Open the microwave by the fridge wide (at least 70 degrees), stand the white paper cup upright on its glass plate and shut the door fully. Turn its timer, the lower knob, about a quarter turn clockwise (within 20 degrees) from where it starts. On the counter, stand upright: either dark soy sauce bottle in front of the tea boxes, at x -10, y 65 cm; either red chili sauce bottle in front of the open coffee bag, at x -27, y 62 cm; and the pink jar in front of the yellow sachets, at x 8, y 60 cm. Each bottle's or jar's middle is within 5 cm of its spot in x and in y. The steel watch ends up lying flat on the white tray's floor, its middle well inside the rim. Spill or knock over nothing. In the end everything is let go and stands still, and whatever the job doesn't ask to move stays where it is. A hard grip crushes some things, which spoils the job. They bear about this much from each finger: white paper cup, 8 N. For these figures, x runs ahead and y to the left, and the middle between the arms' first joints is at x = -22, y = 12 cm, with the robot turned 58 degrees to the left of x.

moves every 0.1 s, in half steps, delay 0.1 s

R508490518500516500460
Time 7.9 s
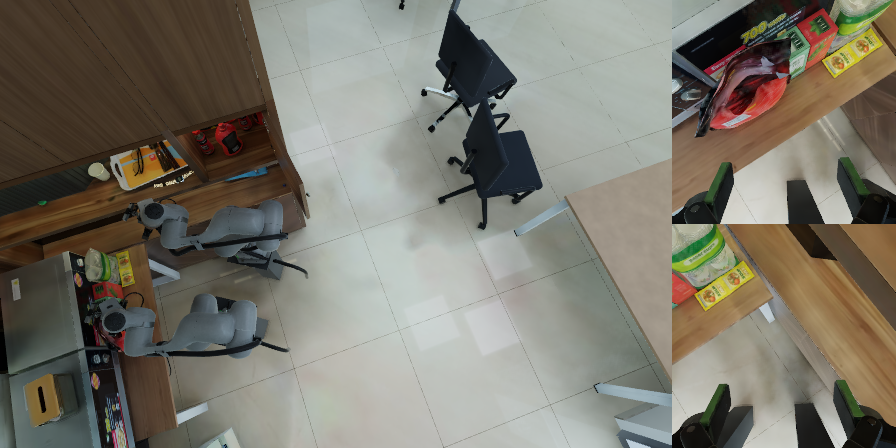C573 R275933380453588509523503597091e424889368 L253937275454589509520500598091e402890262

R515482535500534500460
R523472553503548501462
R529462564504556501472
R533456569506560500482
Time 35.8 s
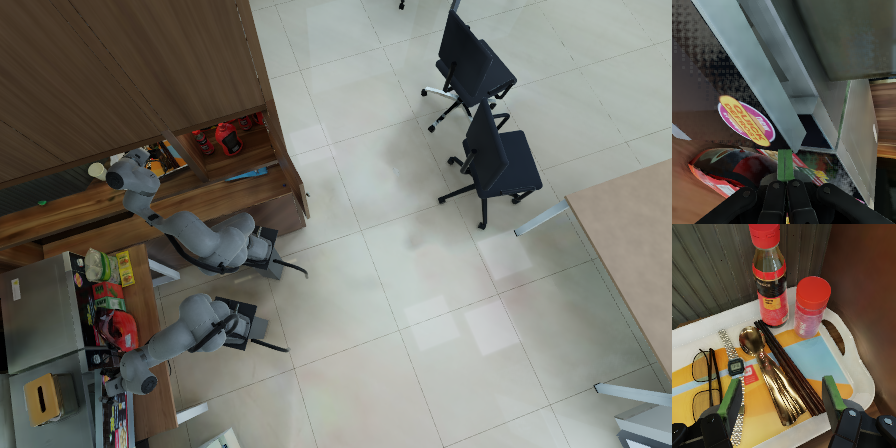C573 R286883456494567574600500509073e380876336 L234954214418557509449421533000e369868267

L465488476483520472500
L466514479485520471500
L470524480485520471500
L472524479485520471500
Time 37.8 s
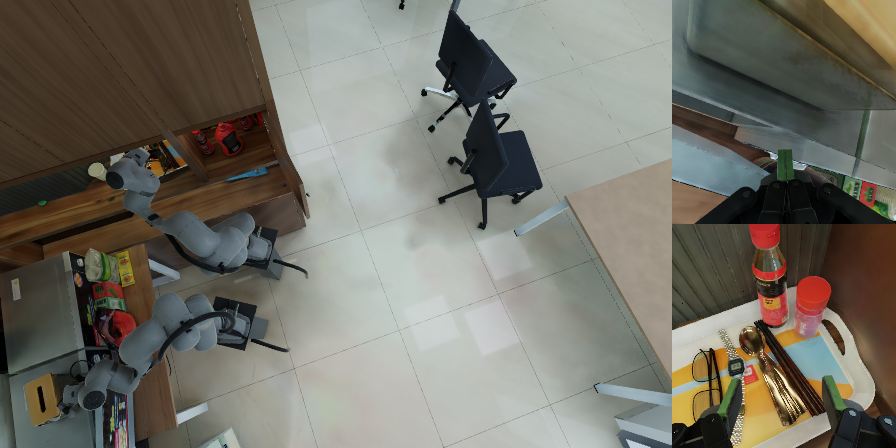C573 R286883456494567574600500509073e380876336 L221953206440580511441448561000e348863267

hold
hold
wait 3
L495528504
L488556508
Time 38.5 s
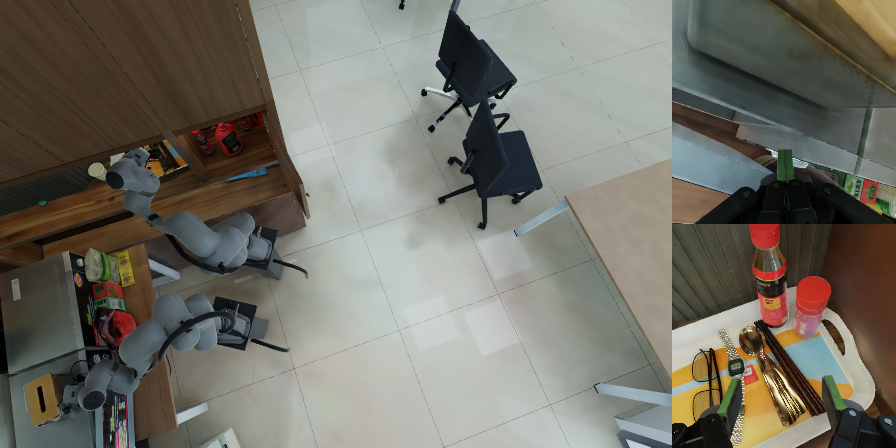C573 R286883456494567574600500509073e380876336 L221953206441580511441448562000e347863267

L490566509
L492568509
L506552506
L518536505
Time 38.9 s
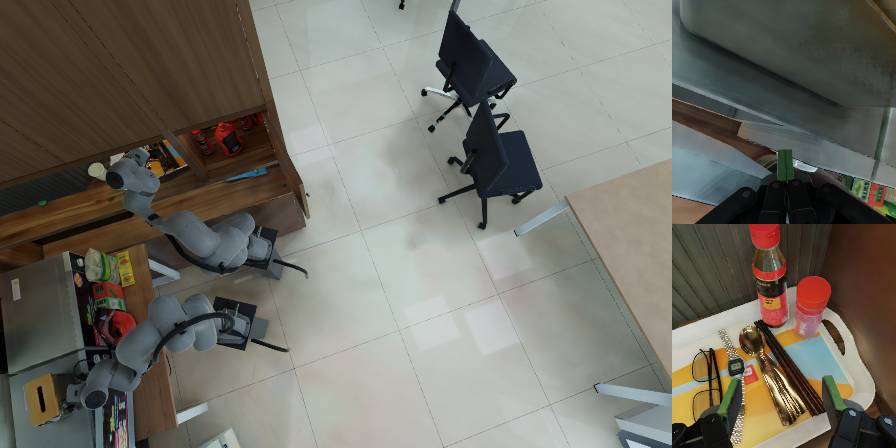C573 R286883456494567574600500509073e380876336 L220962208443581512440448561000e344863266

L544520505496500506500
L566512508496502506500
L592514506490512503500
L613514504488520502500
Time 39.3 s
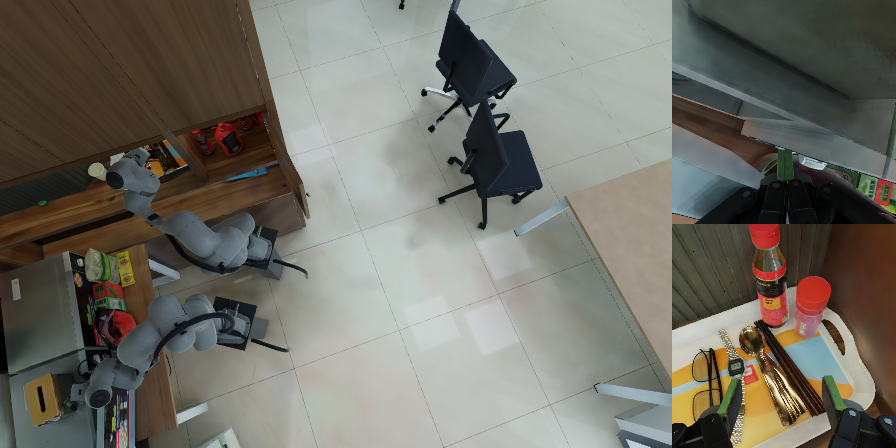C573 R286883456494567574600500509073e380876336 L224963208442580512441448563000e346863266

L616514503485526500500
L620514501485532500500
L620514499484538501500
L599512502486534502500
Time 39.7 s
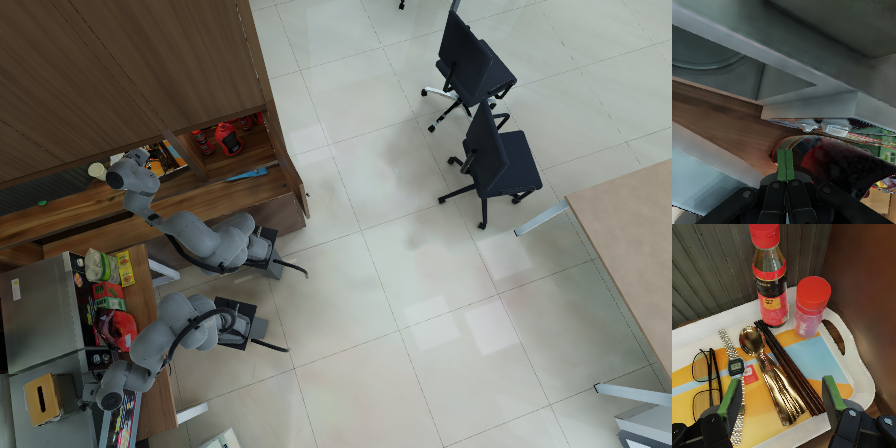C573 R286883456494567574600500509073e380876336 L239964206444582514450454574000e355864269

L598512498486538502500
L597512496484540503500
L583510497486536502500
L585510490484538503500
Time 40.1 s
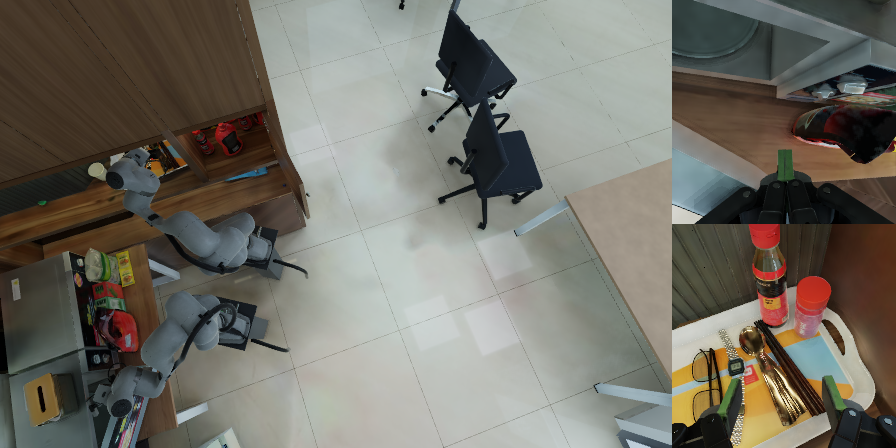C573 R286883456494567574600500509073e380876336 L252964203447583517464460584000e362865271

L588508486485542505500
L572508489487536504500
L576506482487538504500
L578506475485542505500
